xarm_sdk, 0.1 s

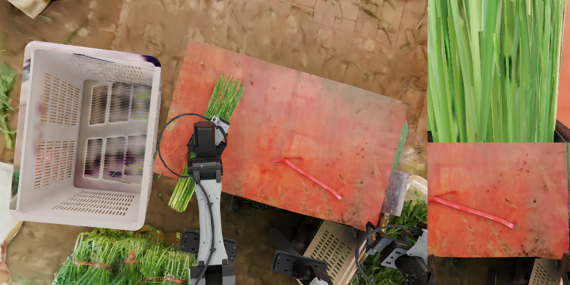R 270 -225 317, 49 1 -87, 0 -100 -1, 98. L 387 287 91, 31 2 -95, -20 -97 -9, 64. Camera 387 312 953, -1 -6 -100, 25 -97 5
right.set_servo_cartesian([270.2, -224.5, 316.7, -179.5, -29.2, 0.0])
right.set_gripper_position(850)
left.set_servo_cartesian([387.3, 286.6, 91.5, -174.5, -17.5, -13.5])
left.set_gripper_position(551)

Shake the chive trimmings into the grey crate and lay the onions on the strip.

right.set_servo_cartesian([270.2, -224.5, 316.8, -179.5, -29.3, 0.0])
left.set_servo_cartesian([387.5, 244.4, 83.4, -179.1, -16.7, -11.9])
left.set_gripper_position(461)
